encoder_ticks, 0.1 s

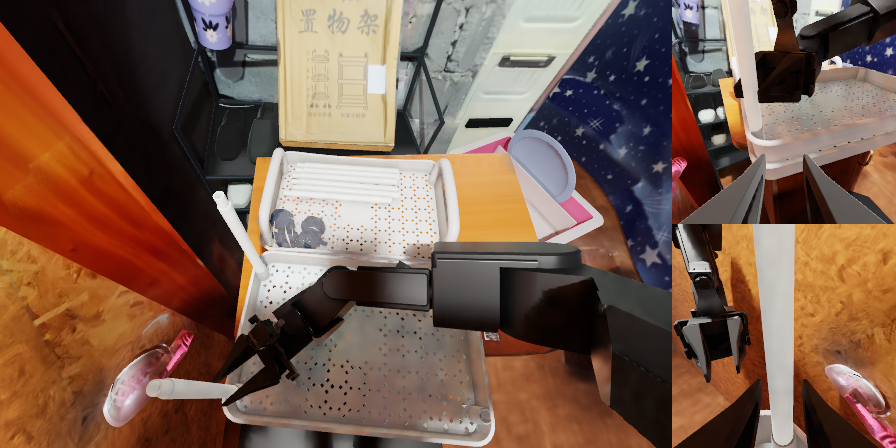R joints -36 6 94 -74 -18 47 -27, 228 175 133, -64 77 -1, 77 64 -1, 31. L joints -64 -17 -7 100 -5 -4 49, 129 178 108, 91 -40 -10, -41 -91 -1, 29. Torso joints 38. Base. Camera 216 24 613, 50 -1 -86, 0 -100 1
1636,2113,3113,1202,1845,2577,1738,31,1323,1859,1966,3187,1996,2005,2608,29,38,0,0,2048

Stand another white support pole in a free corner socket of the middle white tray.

1636,2113,3113,1202,1845,2577,1738,32,1323,1859,1966,3187,1996,2005,2608,30,38,0,0,2048
